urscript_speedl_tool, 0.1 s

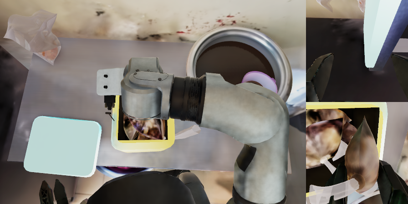R -20 485 186, -5 96 26, 4 -26 97, 29. L -265 635 -26, -32 0 95, -1 100 0, 74. Camera 662, 0 95 30, 100 0 0

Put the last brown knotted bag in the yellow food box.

speedl(in_tool([0.000, 0.000, 0.000, 0.00, 0.00, 0.00]), a=5) # right
rq_move(211) # right
speedl(in_tool([0.000, 0.029, -0.001, 0.00, 0.00, 0.00]), a=5) # left
rq_move(23) # left
